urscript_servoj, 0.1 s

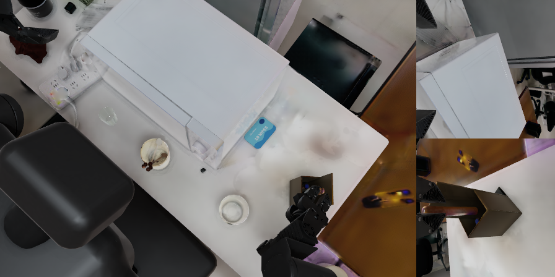R joints 46 -108 -11 -131 68 8 43, 445 -292 166, 66 0 -75, 2 100 2, 16. L joints 43 30 82 -150 40 68 -62, 264 426 348, 73 -34 -60, -41 -91 2, 108. Camera 165 -182 1124, 18 19 -97, 72 -69 0
servoj([0.8099, -1.8924, -0.1926, -2.2888, 1.1854, 0.1351, 0.7420]) # right
rq_move(216) # right
servoj([0.7523, 0.5192, 1.4390, -2.6147, 0.6939, 1.1870, -1.0821]) # left
rq_move(0) # left

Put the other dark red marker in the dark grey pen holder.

servoj([0.8936, -1.9188, -0.2155, -2.2734, 1.2023, 0.1941, 0.7400]) # right
rq_move(252) # right
